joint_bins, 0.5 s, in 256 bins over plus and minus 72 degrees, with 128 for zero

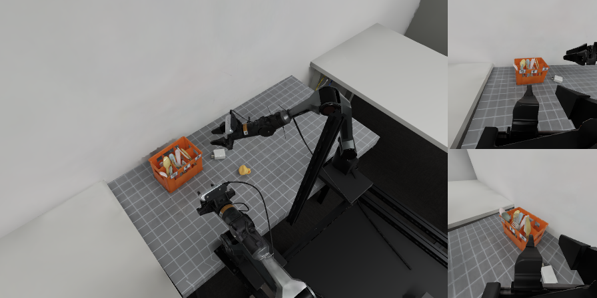R joints 47 111 -65 -1 -21 -3, 375 101 216, 61 70 -38, 76 -65 4, 50. L joints -4 10 -7 -2 24 1, 180 284 239, 92 -9 -38, -10 -99 0, 46. Camera -286 585 1197, 47 -39 -79, -63 -78 0

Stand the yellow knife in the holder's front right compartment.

done
